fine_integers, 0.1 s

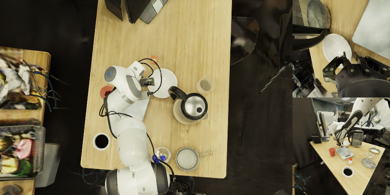R 728 48 38, 6 -49 -87, -13 86 -49, 37. Camera 472 47 1447, 13 1 -99, 7 -100 0
72826,4778,3784,-2217,30045,-7914,3681

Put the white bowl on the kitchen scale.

72827,4679,3571,-2207,30041,-7772,3745
